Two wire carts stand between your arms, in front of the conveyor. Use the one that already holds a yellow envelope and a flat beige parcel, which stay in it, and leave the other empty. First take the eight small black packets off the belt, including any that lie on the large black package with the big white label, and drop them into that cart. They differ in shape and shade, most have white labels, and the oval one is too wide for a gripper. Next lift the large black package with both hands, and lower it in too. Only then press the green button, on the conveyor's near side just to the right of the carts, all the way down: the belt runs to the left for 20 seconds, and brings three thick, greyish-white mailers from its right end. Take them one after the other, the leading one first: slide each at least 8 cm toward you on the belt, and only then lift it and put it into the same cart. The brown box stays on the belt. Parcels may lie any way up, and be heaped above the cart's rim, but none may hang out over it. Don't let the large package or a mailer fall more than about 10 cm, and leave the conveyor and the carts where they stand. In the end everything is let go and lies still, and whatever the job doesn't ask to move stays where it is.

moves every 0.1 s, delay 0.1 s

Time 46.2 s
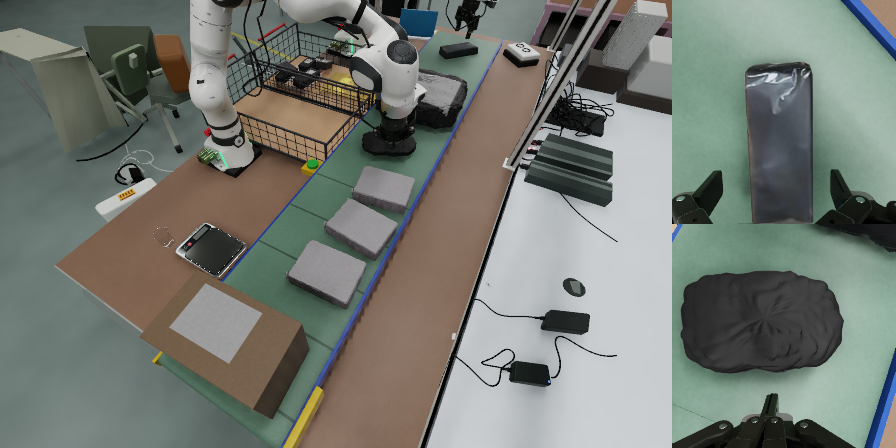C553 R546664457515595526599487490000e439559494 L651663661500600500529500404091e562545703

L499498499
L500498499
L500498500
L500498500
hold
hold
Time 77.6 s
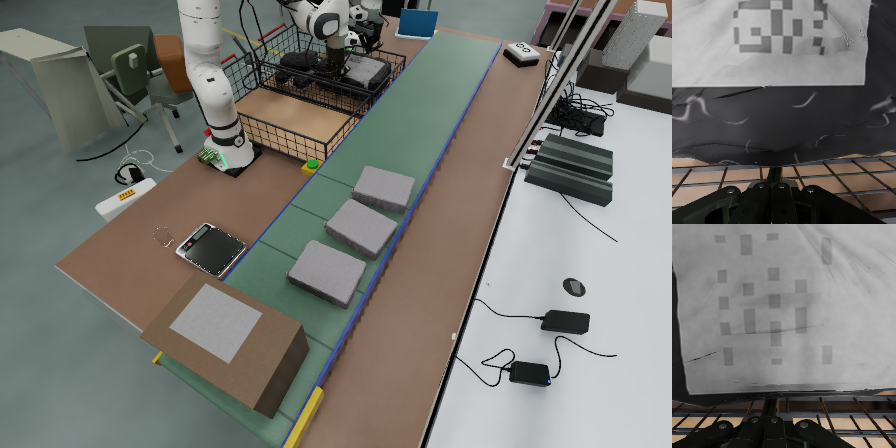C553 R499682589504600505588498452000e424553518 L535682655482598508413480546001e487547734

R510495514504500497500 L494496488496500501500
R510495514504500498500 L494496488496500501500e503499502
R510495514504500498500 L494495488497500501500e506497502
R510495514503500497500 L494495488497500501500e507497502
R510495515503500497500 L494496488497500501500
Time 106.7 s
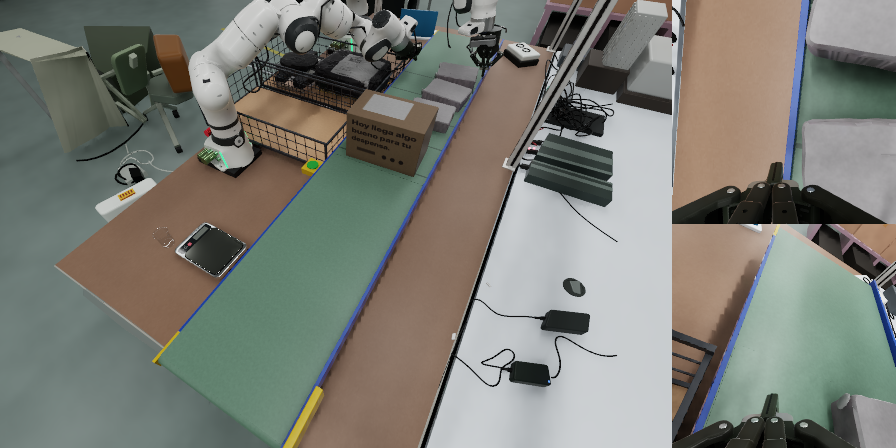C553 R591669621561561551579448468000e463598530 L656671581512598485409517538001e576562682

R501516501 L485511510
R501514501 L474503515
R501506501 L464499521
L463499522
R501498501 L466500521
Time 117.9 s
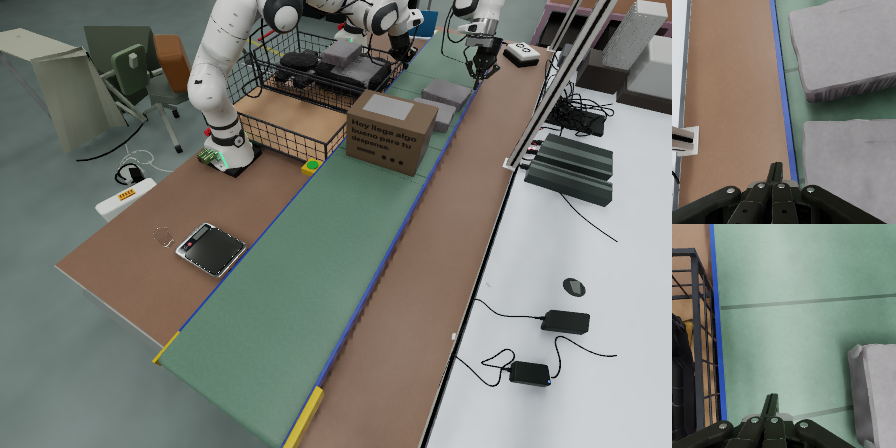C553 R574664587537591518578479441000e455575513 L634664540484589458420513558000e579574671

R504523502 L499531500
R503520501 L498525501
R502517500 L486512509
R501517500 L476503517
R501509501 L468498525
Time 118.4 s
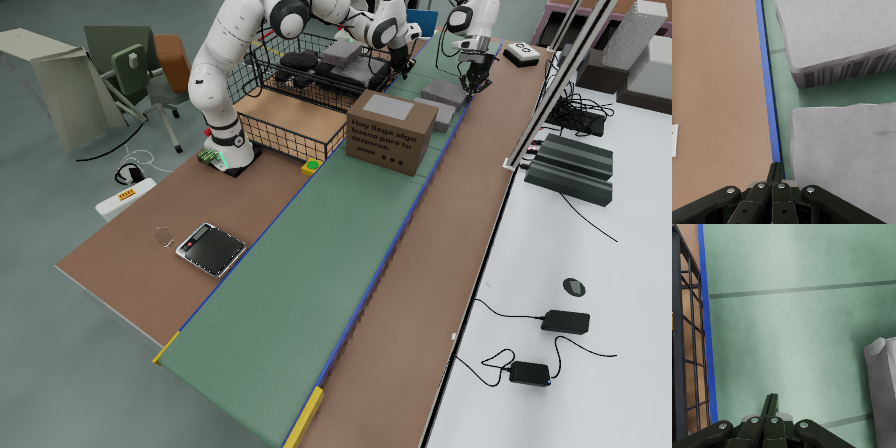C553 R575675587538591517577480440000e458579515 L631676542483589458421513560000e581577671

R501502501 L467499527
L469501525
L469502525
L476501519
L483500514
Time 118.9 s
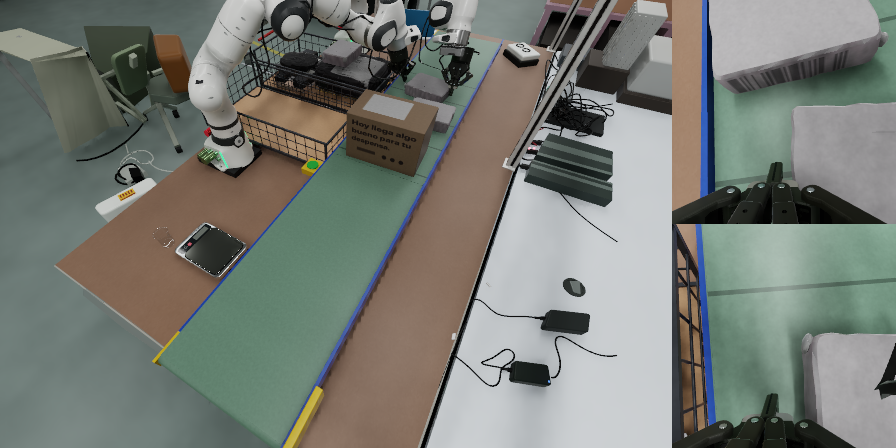C553 R575676587538591517577479440000e459580515 L615676554483589458421513559000e576564679

L489500508
L489501508
L489501508
L488501508
R502500497 L491501506
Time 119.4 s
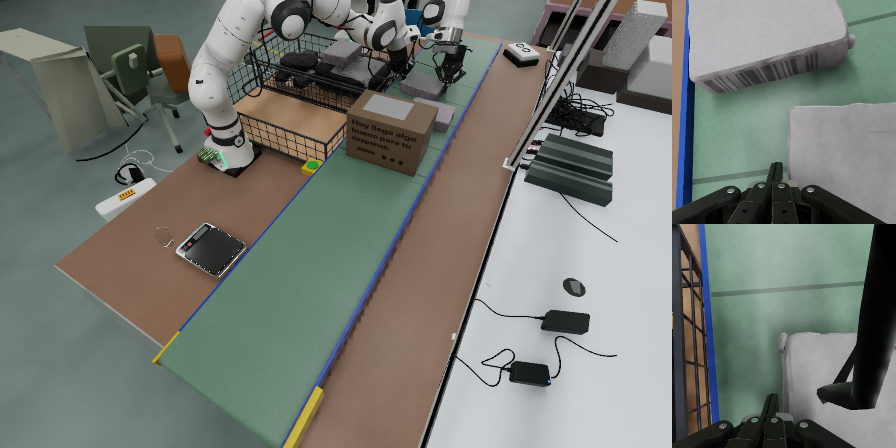C553 R575676588537591517577480440000e459580515 L611675558484589457421514559000e574560682

R503500496 L492501504
R504495495 L493497502
R504489495 L493492502
R504478495 L493482502
R504471495 L493476503
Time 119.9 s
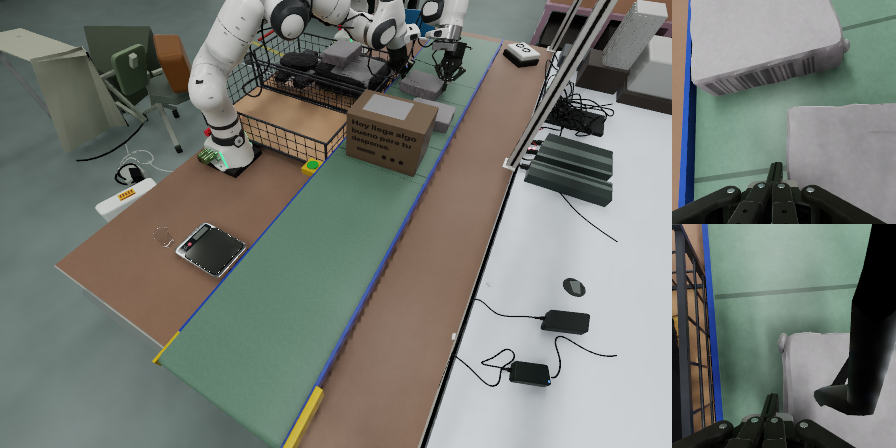C553 R574674589537591517577480440000e458579515 L610672559484589457421515559000e572558683

R504470495 L494475503
R504473495 L494478503
R504480495 L494485502
R504485495 L494490502
R504493495 L494497502
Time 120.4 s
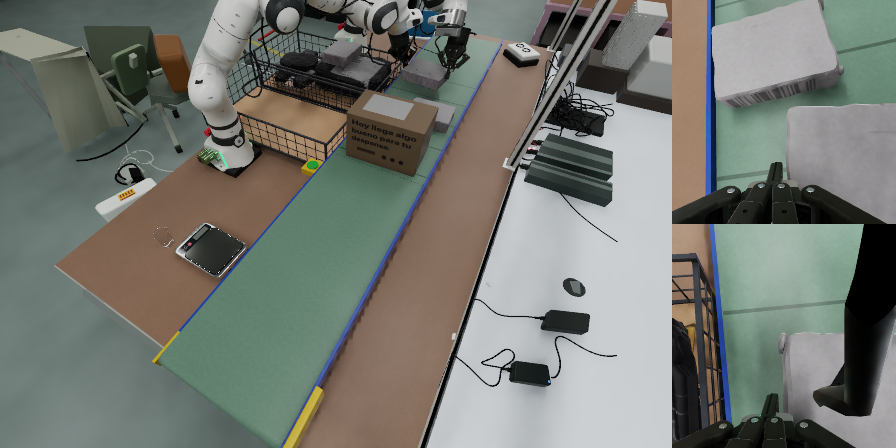C553 R574662589537591517577480440000e455575514 L610660559484589457421515559000e568553687

R505496495 L494500502
R505498495 L494502502
R505498495 L494502502
R505497495 L494502502
R505497495 L494502502
R505497495 L494502502
R505497495 L494502502
R497494495500494499500 L491498509501496501500
R490490495500489499500 L489494515501491501500
R481485495501485499500 L484489523501486500500
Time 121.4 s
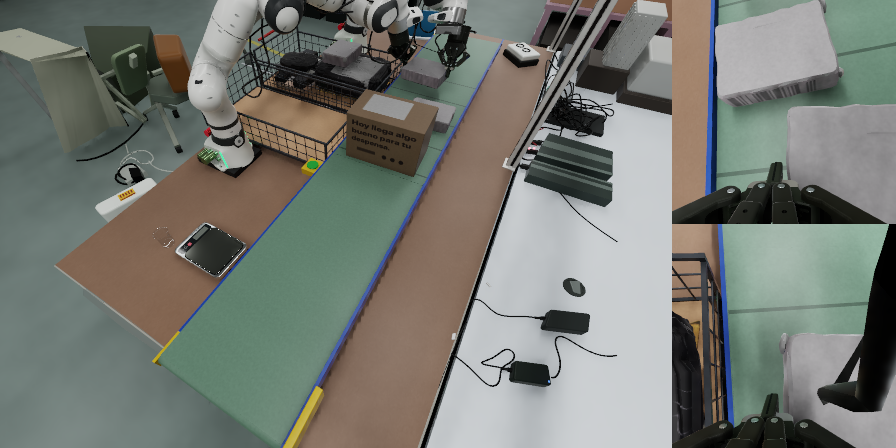C553 R573661589536591519581480445000e454574513 L610659560486589457418514555000e565551688

R477483495501482499500 L481488526501483500500
R476484495501481499500 L479490529500481500500
R477485495501481499500 L478490529500481500500
R478487496501481499500 L476492529501481500500
R480486497501481499500 L475492529501481500500
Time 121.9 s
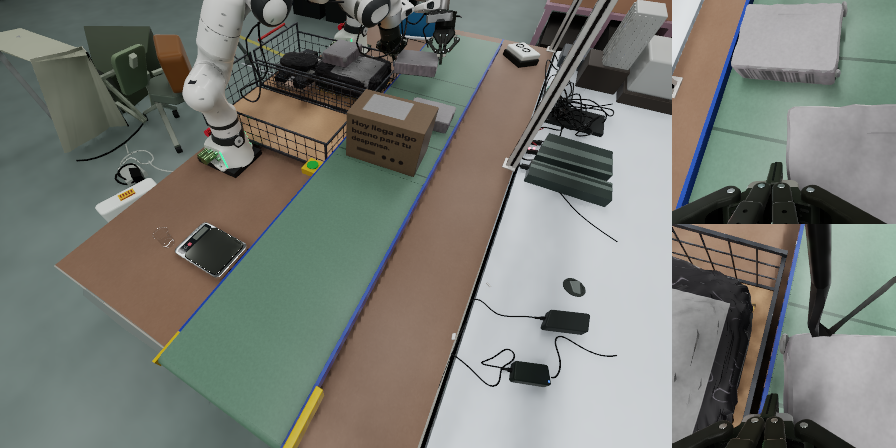C553 R559654589527591530595481475000e448566505 L603652574501589454404514525000e545541693

R481488496501482499500 L473493528500481500500
R481488498501481499500 L471494529500482501500
R482489498502481498500 L469495529500482501500
R483490499502481498500 L468495528500481500500
R484492500501482499500 L467497527500481500500
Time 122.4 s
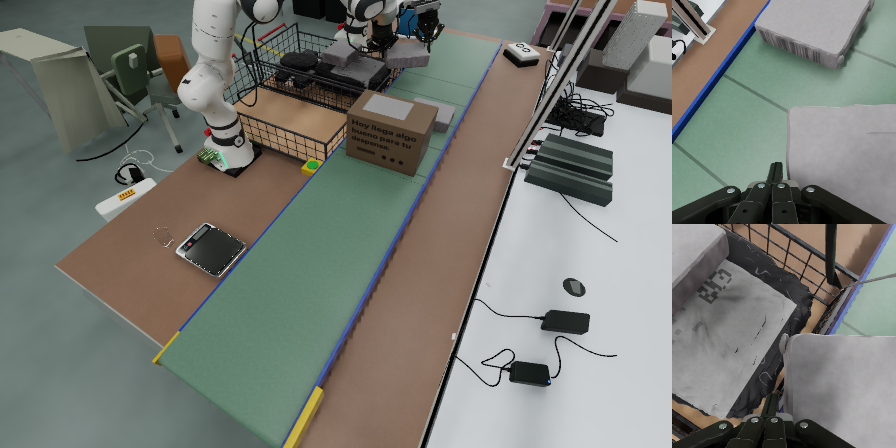C553 R546650588514591538598481510000e443562499 L593648590517589458402514490000e519537699

R485492501501482499500 L466497527500482501500
R487492502502481499500 L465497526500482501500
R488493503502481499500 L464498526500481500500
R488495504502482499500 L463499525500481500500
R489495506502482498500 L463499524500482501500
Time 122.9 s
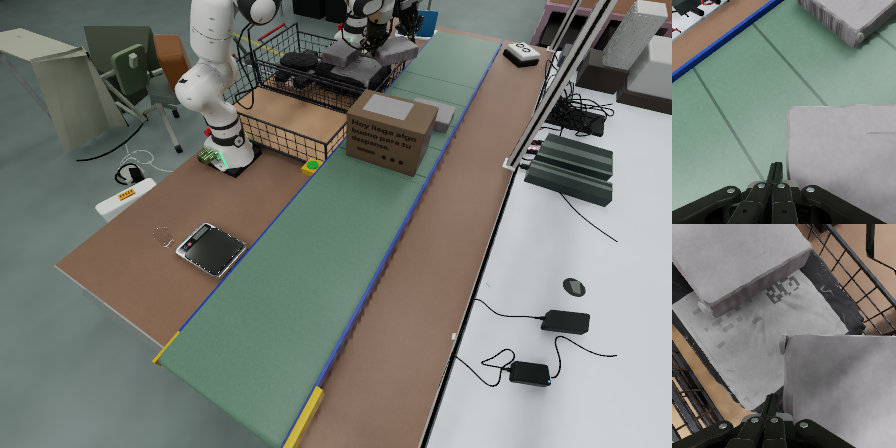C553 R536648587499591540588482544000e443561496 L579647606531589467412515455000e491543707

R490495507502481498500 L462499523499482501500
R491496508502481499500 L461499523499482500500
R492496510502481500500 L460499522499482500500
R492496510502482499500 L460498520499481500500
R492496511502482499500 L459499518499481500500
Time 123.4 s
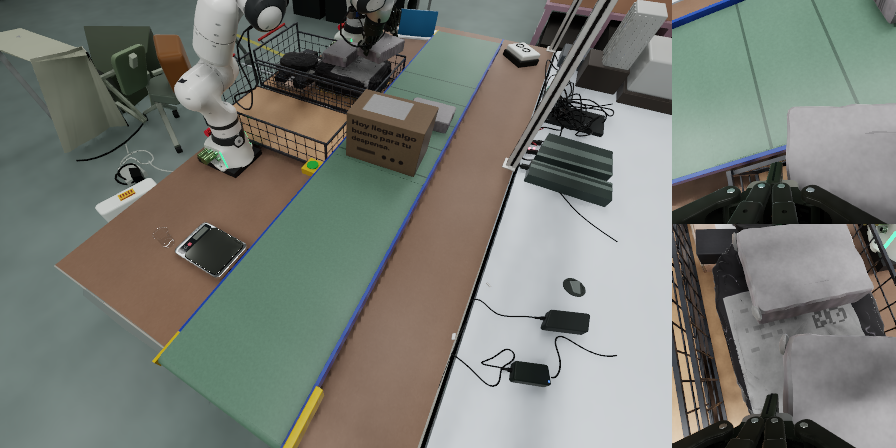C553 R529648588484591538567482572000e446564494 L562647622541589481433515427000e469558720

R492497513502481499500 L459499518499482500500
R493504514502486500500 L466506513499487501500
R494510515502491500500 L474511507498492501500
R497518512502496499500 L486519499498497500500
R499520511 L492520495
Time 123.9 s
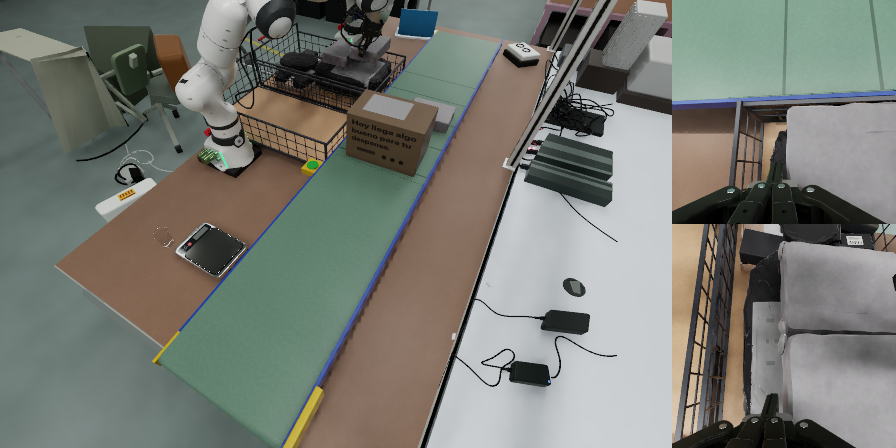C553 R524652590474591533547482587000e451568495 L547651632544589493454515412000e460569729

R501522509502501498500 L496522492
R501522508 L495523492
R501518508 L496519492
R501514509 L495515492
R501505508 L496507492
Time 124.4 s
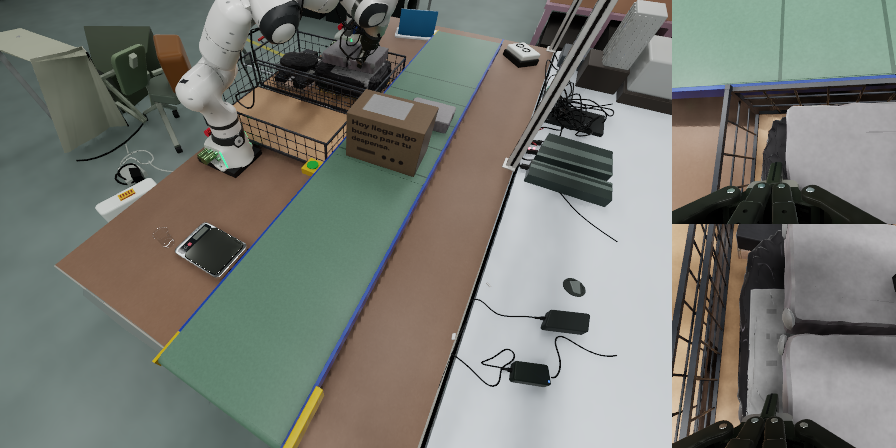C553 R523663591475591533546481587000e453571495 L546662633545589493455516412000e460568726

R501500509 L495502492
R500498509 L495499492
R500498509 L495499492
R500498509 L495499492
R500498508 L495499492
R500498508 L495499492
R500498508 L495499492
R498498501 L499498499
R496497494 L503498506
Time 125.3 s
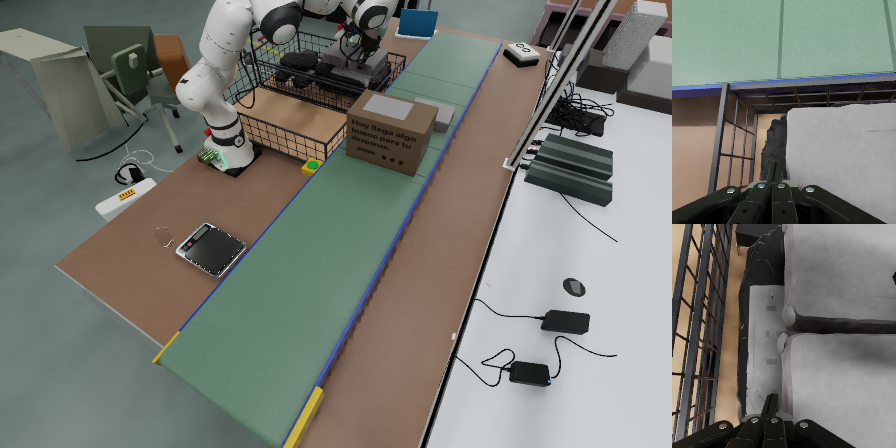C553 R523665591475591533546481587000e453571494 L547663633545589493455516412000e460568726

R495487491 L504486508
R495479491 L504476507
R498470493500501500500 L504468497500502501500
R502468490 L507468491500504501500
R514477476500510501500 L517479473499512503500
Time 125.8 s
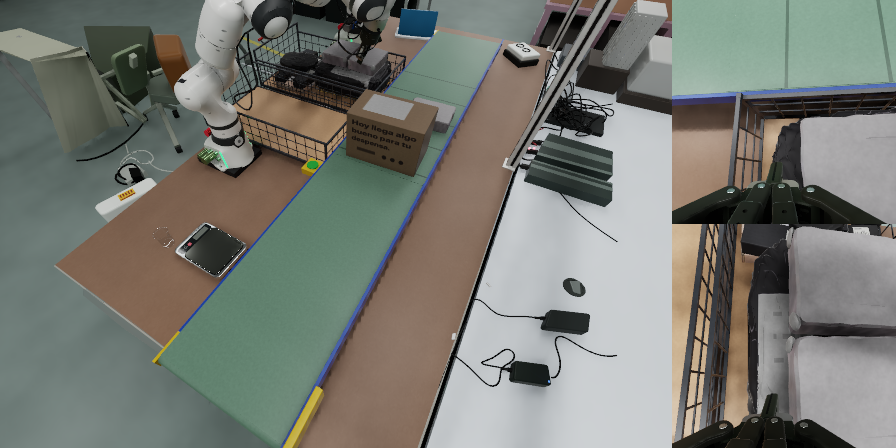C553 R523655587477591534548480586000e448566492 L549654634544589490452514413000e462567730

R523488467499518501500 L523490460499518505500
R531496457498522499500 L530498446498522508500
R533496456497525499500 L533495442499525508500
R534495454498526499500 L531495440498525507500e563456453
R534498453498525499500 L529497442498525507500
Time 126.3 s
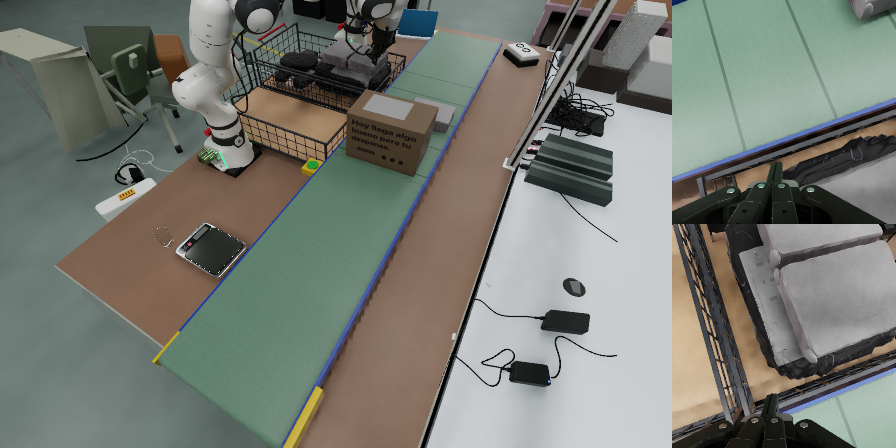C553 R539648566491592537576482562000e443562488 L562648610528593475423506437000e481550713

R534502452497525498500 L531500442498525507500
R534502453497526499500 L532502442498525507500
R534504452497526499500 L532504441498525507500
R534507450497525499500 L530506441498526507500
R534511451497525498500 L531507441498526508500
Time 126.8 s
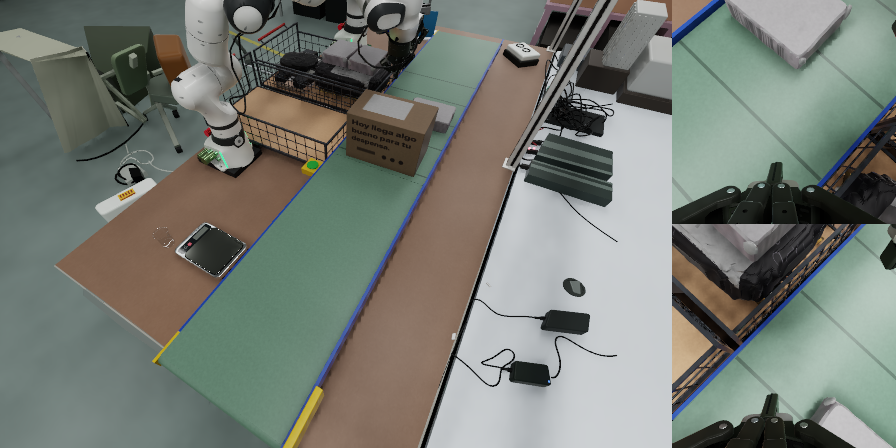C553 R557649539510594532597483519000e441562484 L577649581501594465403493479000e524539695

R533513453497525499500 L532510442498525508500
R533514452497526499500 L532512442499525507500
R533513451497526499500 L530512442499525507500
R530512457497522499500 L527507449500523506500
R526510463498519499500 L527508455500521505500
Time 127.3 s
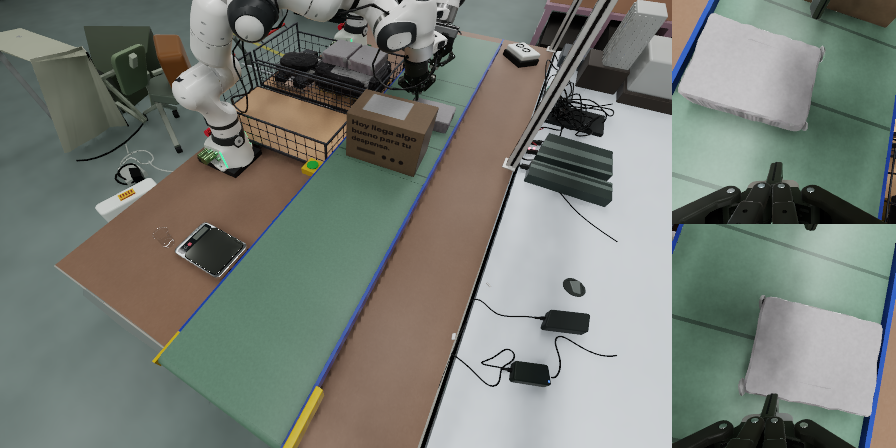C553 R574656512524595518594481473000e446566481 L593656553472591468405480525000e573559684

R519507475498514499500 L519506467500514503500
R512505483499509499500 L512504477500509503500
R505501495499504500500 L505500491500505501500
R502500499 L503500497
hold
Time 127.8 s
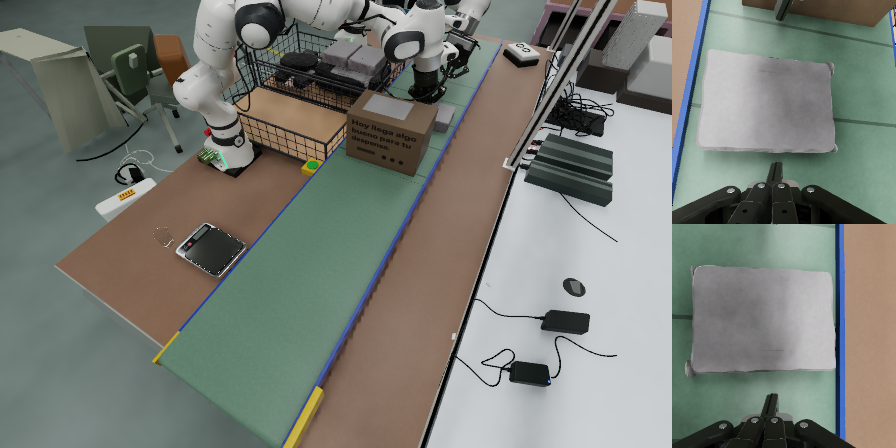C553 R582658502528595511587480456000e450570481 L600658541462589475413475543000e581576672

hold
hold
hold
hold
hold
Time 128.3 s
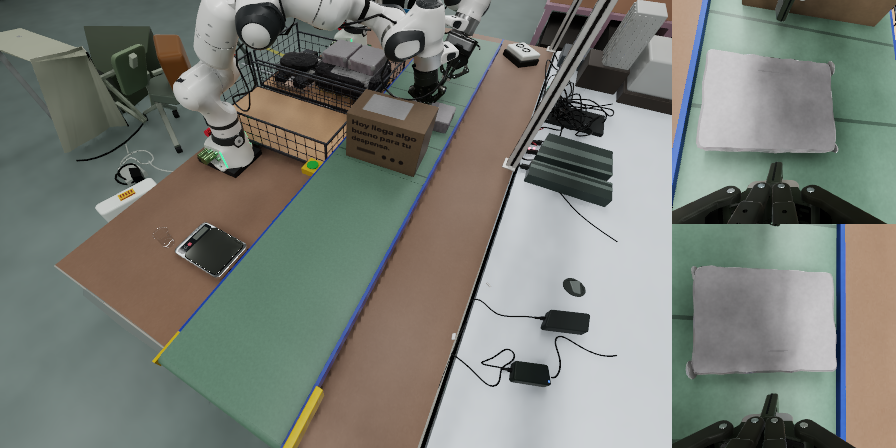C553 R581659502528595511588480456000e450570481 L600658540462589475413475543000e581576672

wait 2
R499508500 L500508500
R499516501 L499517500499500499500
R500529501501501499500 L499529499
R500535501 L499535499
R500533501 L500533499
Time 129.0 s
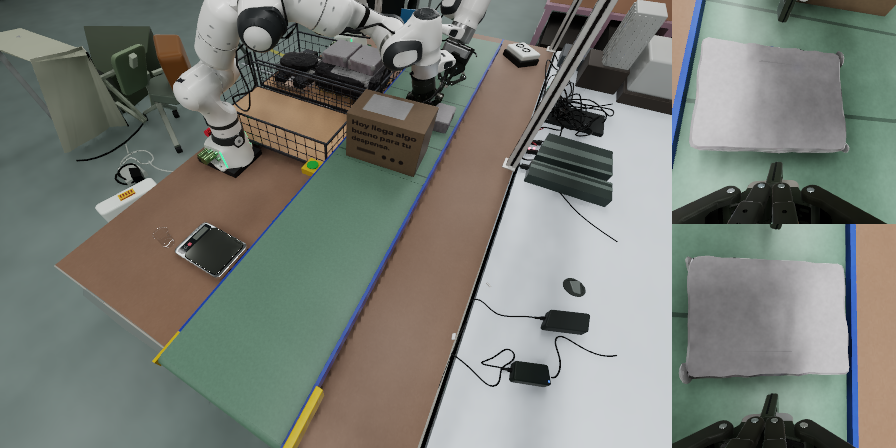C553 R581667502528595512587480456000e451572480 L600667540463589474413476543000e582578671

R501527502 L500528498
R503513504 L498514496
R503505505 L498505494
R504499506 L497500493
R504499507 L497500493
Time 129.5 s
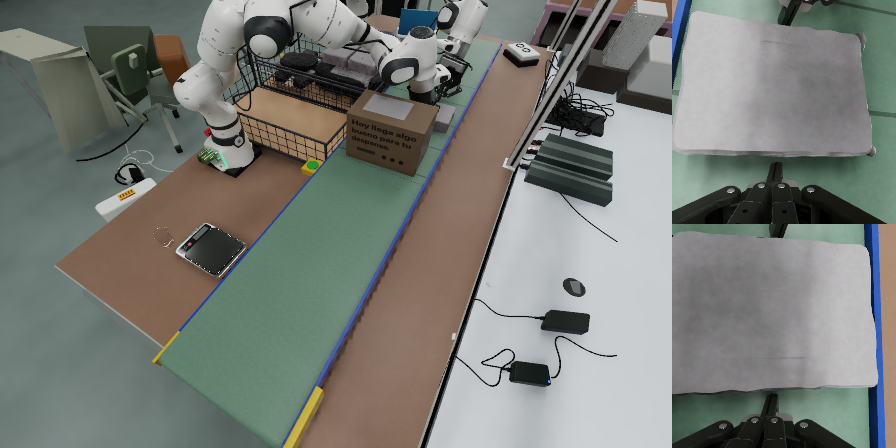C553 R581677504528595512587480455000e454575480 L599677539463589474413476543000e583583669

R505501506 L497501493
R505500507 L497500493
R504500507 L497499494
R504500507 L498499495
R498500510 L493499499
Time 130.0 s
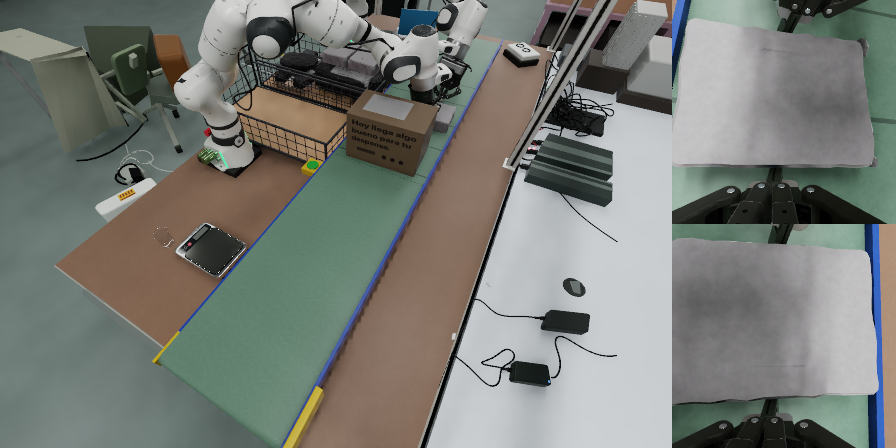C553 R582677505528596510587480455000e455575481 L598677537463589474413476543000e582584667

R493500512 L488499501
R483500518 L478500507
R477499521 L471499509
R475499523 L469499511
R476498522 L469498511
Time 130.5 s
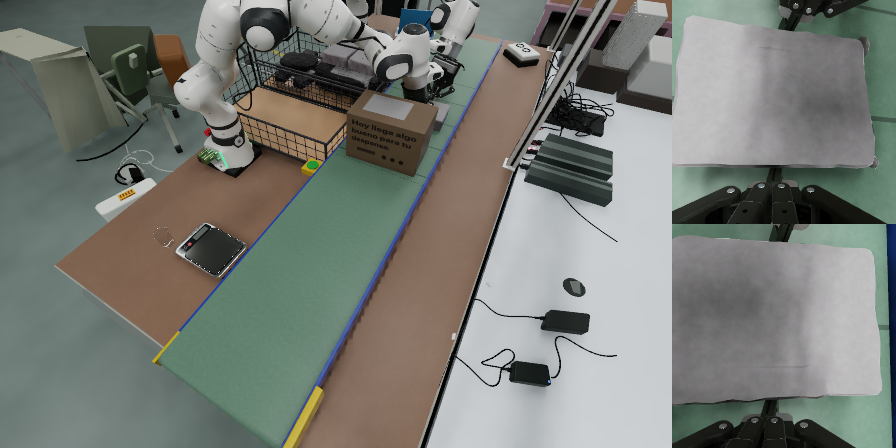C553 R575677509527596510587480455000e451571482 L591678541463590475413476543000e581579670

R476498522 L469498510
R475498522 L469498510
R477498521 L471497509
R479498521 L472497509
R484498518 L478497506
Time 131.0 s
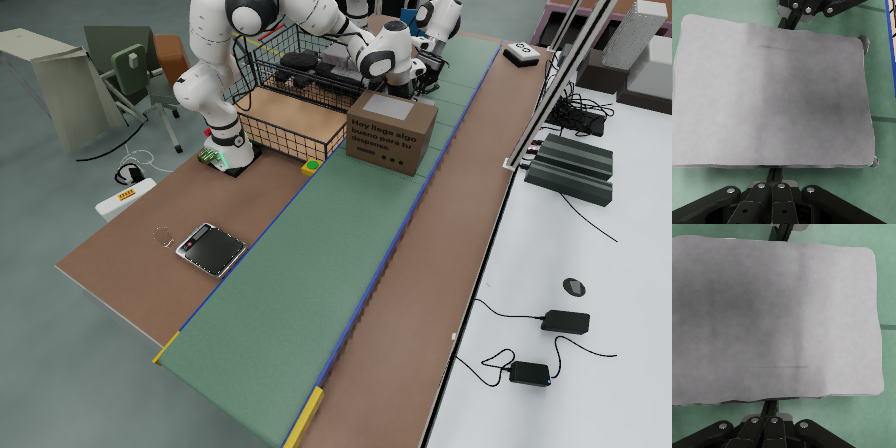C553 R562678516527596510587480455000e444564485 L578678548463590475413476543000e579571674

R489498515 L482497502
R497492511 L490491498
R501487509 L494486496
R503477509 L495476495
R502472509 L495471494
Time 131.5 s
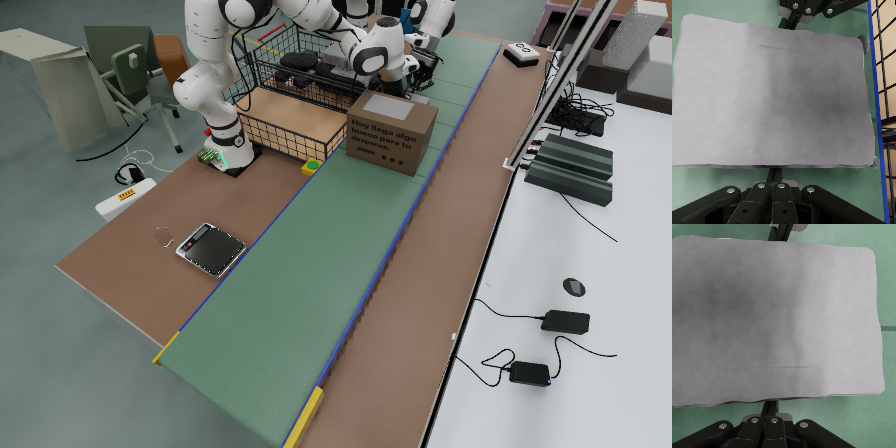C553 R558675519528596510587479455000e440560486 L574675551463590475413477543000e577567677

R502470509 L495469494
R502471509 L494471494
R502479510 L494478494
R502484510 L494483494
R503492510 L494491494
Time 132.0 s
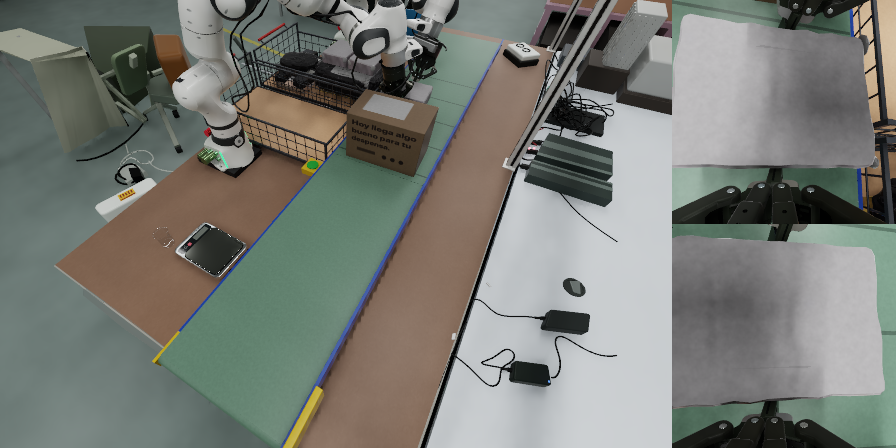C553 R558663519528596510587479455000e435557488 L574663550464590475413477543000e574562680

R503495510 L494494494
R503496510 L494496494
R503496510 L494496494
R503496510 L494496494
R503496510 L494496494
R503496510 L494496494
R503496510 L494496494
R500493515 L492492499
R497490521 L489489505498501501500
R491483531 L483482515
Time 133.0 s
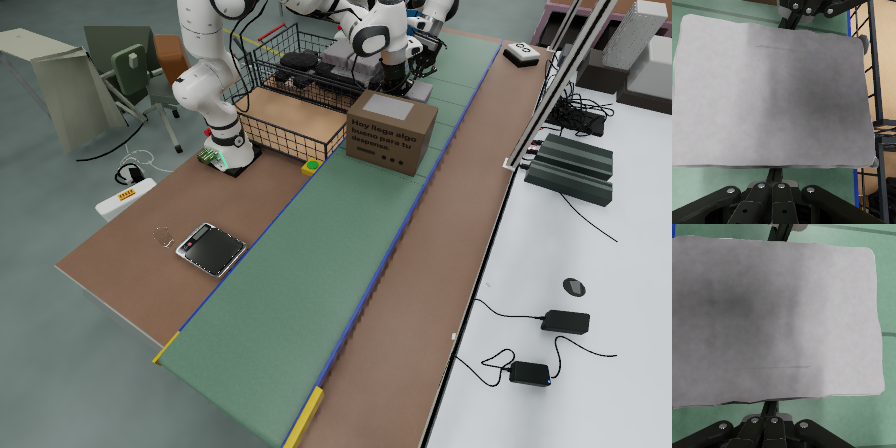C553 R558662520527596510587480455000e434556489 L573662552463590475413476543000e573560681

R487479536 L479478520
R482475544501501499500 L474474528
R479474549 L472473533
R477476555 L470475538497501501500
R477478555 L471477536497501501500
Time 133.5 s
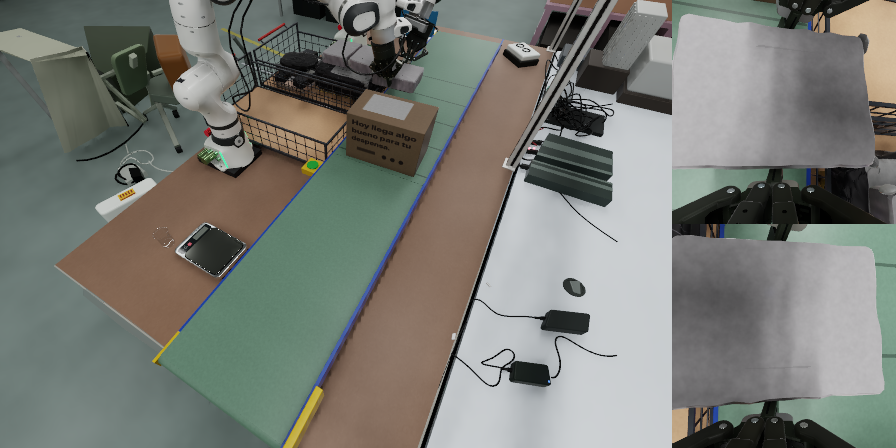C553 R548652537527596509587479454000e426551496 L564652568463590476413476544000e564548695

R488487537 L480485521
R487489538 L479486521
R494494527503500499500 L484490512
R485491541 L476488525
R481491548 L472488531
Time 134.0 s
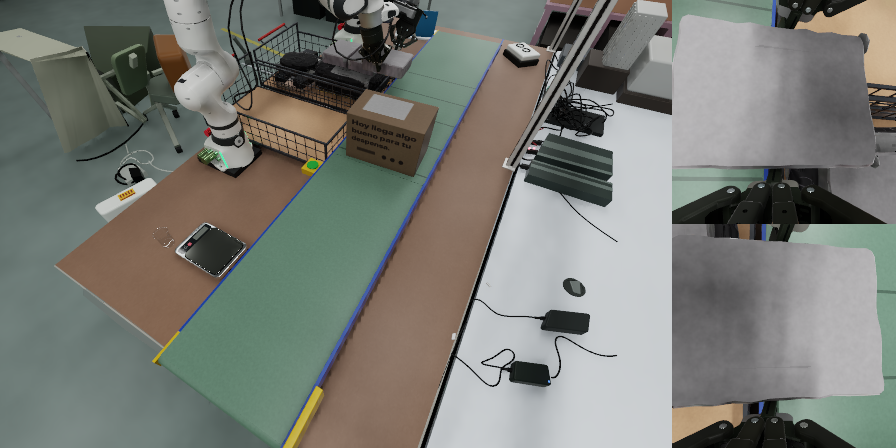C553 R540647552527596509587480454000e419549501 L556648583463590476414476545000e556541711

R474492560502501499500 L466489544498501501500
R474494559 L467492543497501501500
R477496556 L469494540
R477496556 L468495540
R477496557502501499500 L469495541498501500500
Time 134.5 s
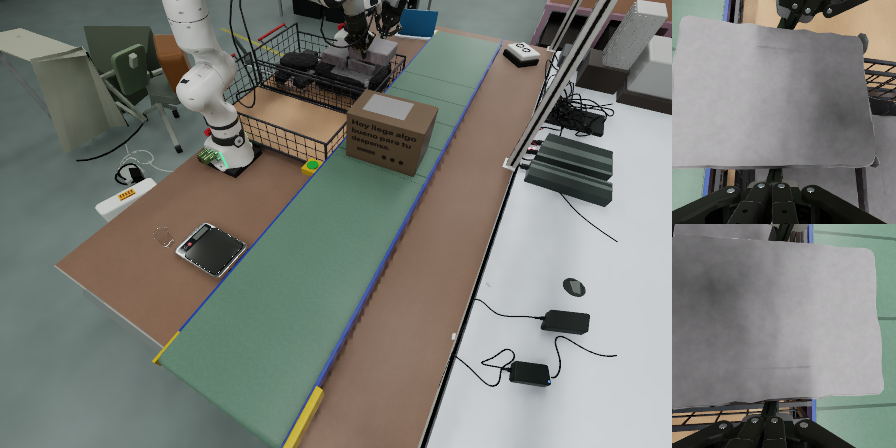C553 R526645576527596508586479453000e416548506 L542646607462589476414476546000e560546737

R478496557 L470494541e504526553
R479495557503500499500 L470494541e504531553
R482497549503500499500 L473495533497500501500
R485498543503500498500 L477497527497500501500
R493505531502500498500 L484504515
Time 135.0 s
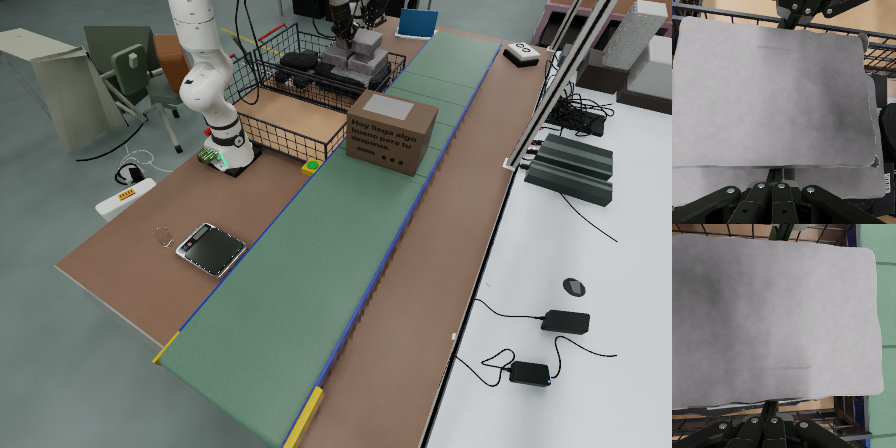C553 R512646600527596508585480452000e420550509 L529646630462589477415476547000e560558761

R496511524 L487511509
R501513516 L492513500
R504511512503500499500 L494511496
R505503509503500498500 L496503493e508499494
R504498509503499498500e500501503 L495498493e508502496
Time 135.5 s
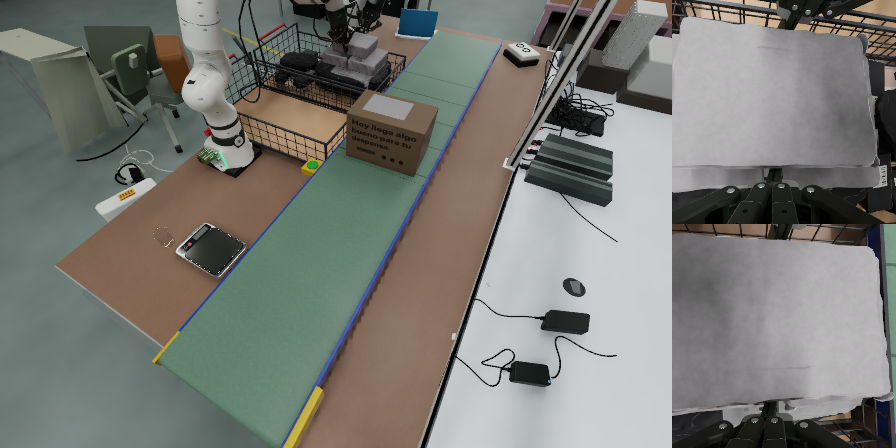C553 R510653605527596507585479452000e425552510 L526653636462590477415476547000e558561767

R504495510503499499500 L495495494
R503495510504499499500 L495495494
R504495510504499499500 L495495494
R504495510503499498500 L495495494
R504495510503499498500 L495495494
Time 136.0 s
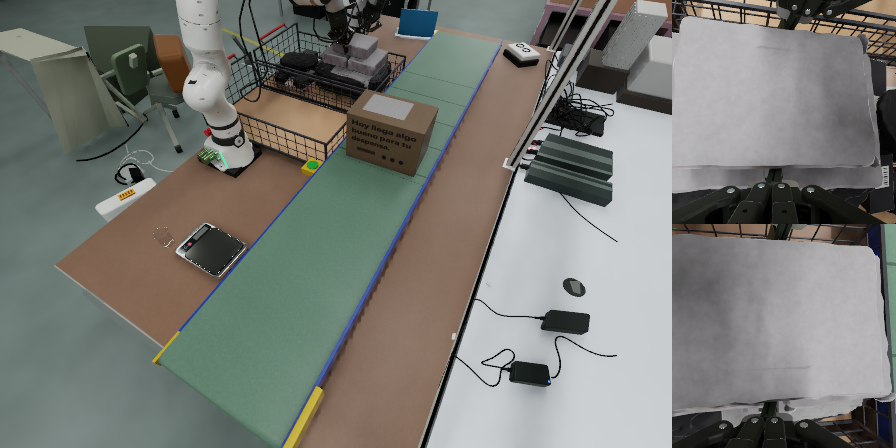C553 R510653605527596507585479452000e425552511 L526653636462590476415476547000e559561766

R504495510503500498500 L495495494
R503495510503500499500 L495495494
R503495510503499499500 L495495494
R500495503503499499500 L499494500
R497494496503499499500 L504493506
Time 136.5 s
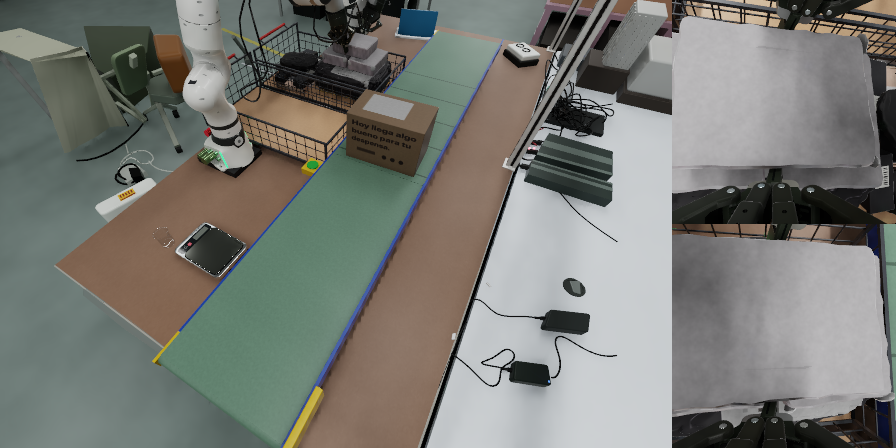C553 R510653605527596507585479452000e424552511 L527653636462590476415477547000e560563767

R495486492 L504482508
R494481490 L502475508e524541516
R495469490 L512467504e509521509
R497461487 L518463502
R498459471500500500540 L533463501501501500540
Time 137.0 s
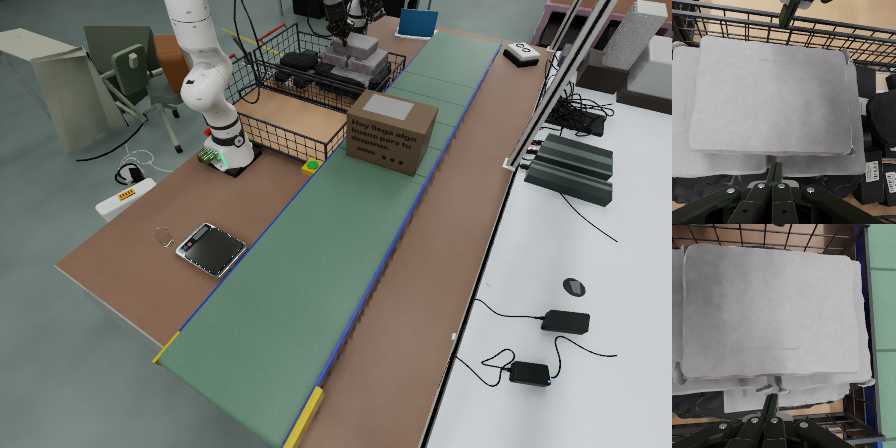C553 R509643601529595510585479452000e413548510 L530641638462589474415477547000e569578774

R497466457500500501540 L546469501501501500540
R498474452500500500540 L550475500501500501540
R498477458500499500540 L544477500501500501540e506504497
R498484472500499501540 L528484500501501500540e508503495
R498490480501500501540 L519489499501501500540
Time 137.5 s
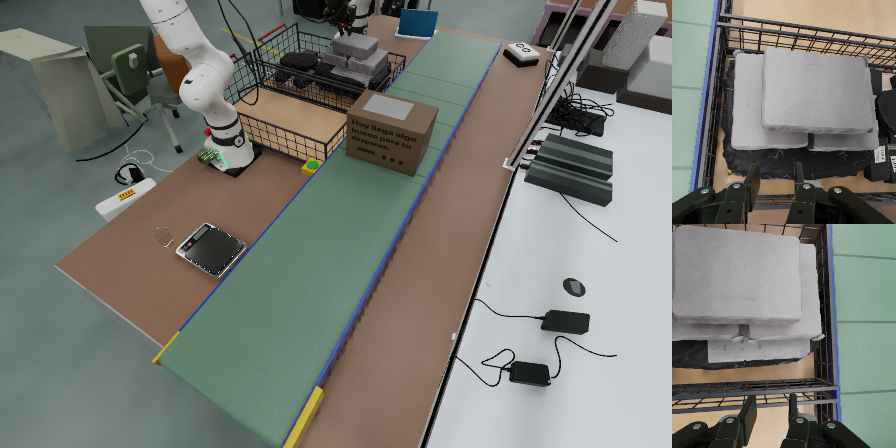C553 R508626581529595509585479452037e392546512 L552626637461588474415477547038e570581775

R499497493500500501540 L507497500501500500540
R498499497500500500538 L504500501500500500539
R498500501500500500529 L500501501500500499529
R499500500500500500519 L500501501500500500519
R499501500500500500510 L500501501501500500510
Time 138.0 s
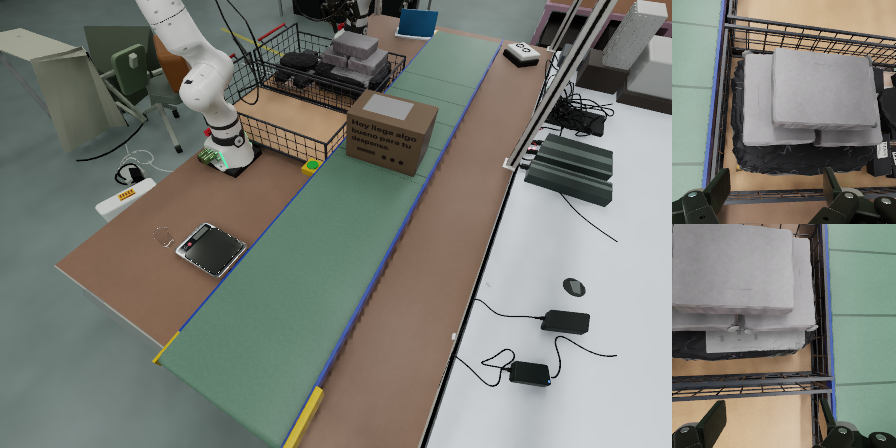C553 R508624577529595510585479452084e389546511 L556624637461589475415477548085e572582774

hold
hold
hold
hold
hold
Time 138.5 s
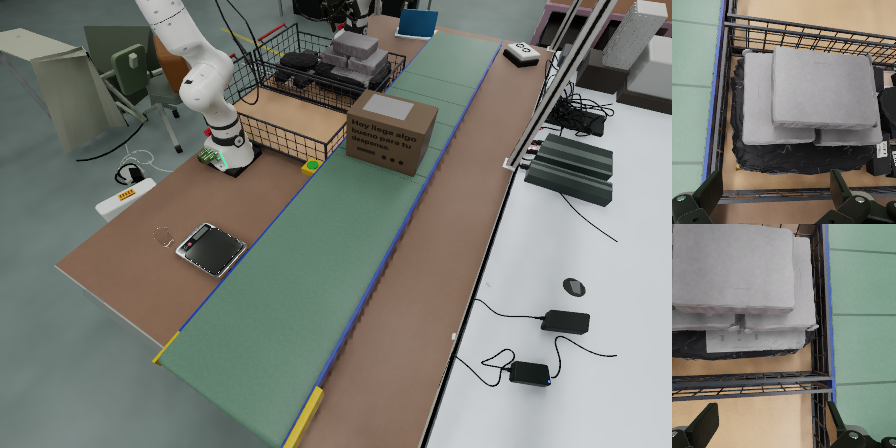C553 R508624577529595510585480452090e388546511 L556625637461589475415476548090e572581774

hold
hold
hold
hold
hold
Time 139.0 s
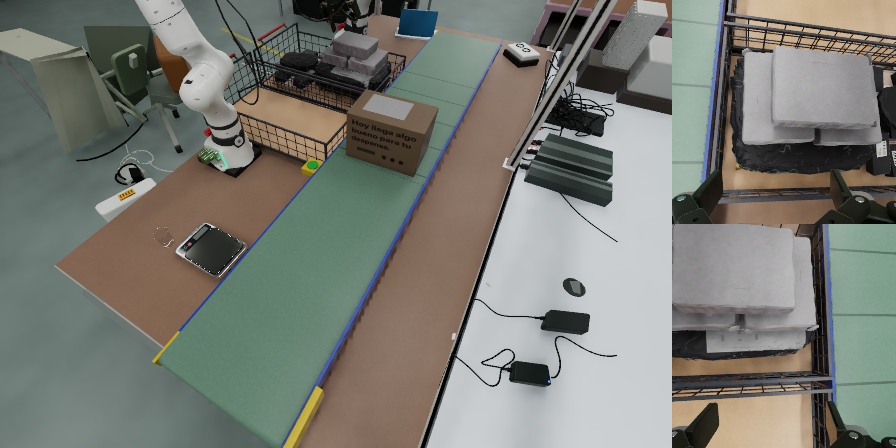C553 R508624577529595510585480452090e388546511 L556625637461589475415476548090e572581774

hold
hold
hold
hold
hold
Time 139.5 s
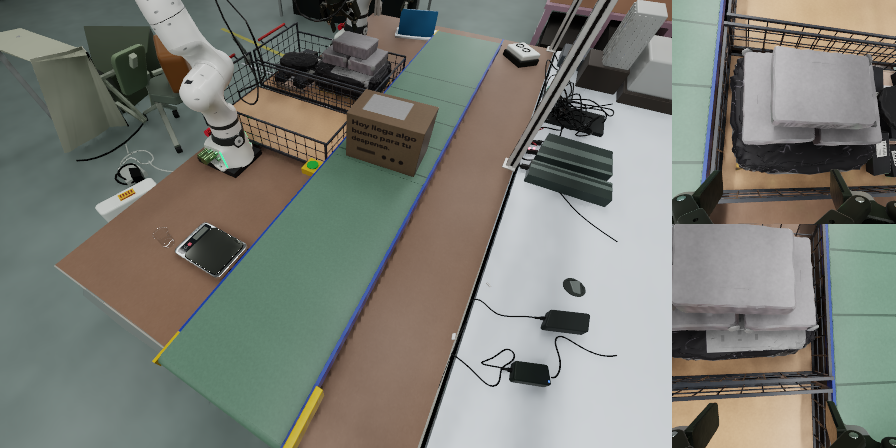C553 R508624577529595510585480452090e388546511 L556625637461589475415476548090e572581774

done
